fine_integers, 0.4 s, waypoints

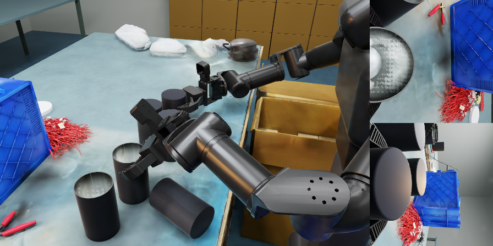R 627 -81 112, 61 79 -4, 79 -61 1, 93. L 632 258 103, 76 0 -65, 0 -100 0, 94. Camera 294 863 663, 23 -82 -53, -96 -27 -1
62718,-8090,11178,-17204,-8459,-16488,9286,63242,25847,10329,28502,-26,13186,9396

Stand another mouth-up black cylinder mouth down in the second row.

61670,-9244,11865,-17218,-8469,-16462,9436,63701,25648,10036,28488,-9,13272,7564
